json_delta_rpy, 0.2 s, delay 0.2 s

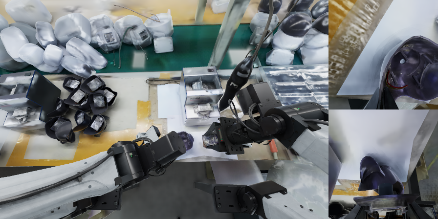R 171 -139 96, 2 50 -87, -100 -7 -6, 39. L 144 -21 43, 28 -43 -86, 57 -65 51, 3. Camera 63 2 543, 44 2 -90, 1 -100 -2

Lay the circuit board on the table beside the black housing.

{"right": {"position": {"x": 3.0, "y": -2.2, "z": -14.7}, "rotation": {"roll": 0.0, "pitch": -1.2, "yaw": 0.1}, "grip": 0.28}, "left": {"position": {"x": 0.7, "y": 0.2, "z": 0.0}, "grip": 0.00}}
